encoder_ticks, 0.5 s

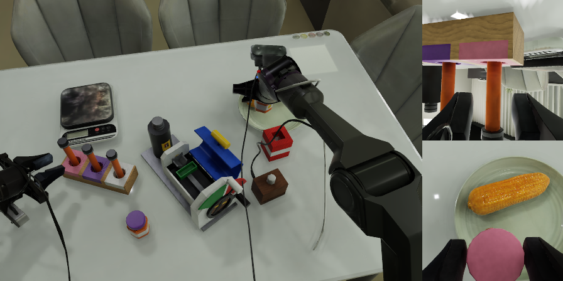R joints 9 128 -112 -19 49 35, 559 -215 123, 55 -13 -83, -22 -98 1, 44. L joints 21 122 -68 -89 60 -46, 467 291 82, 61 -68 -42, 74 67 -1, 29. Camera 13 7 743, 57 -9 -82, -16 -99 0
2156,3500,769,1833,2604,2447,44,2285,3433,1273,1038,2734,1525,29

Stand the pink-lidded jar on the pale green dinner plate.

2117,3522,831,1787,2508,2507,0,2285,3433,1273,1038,2734,1525,30
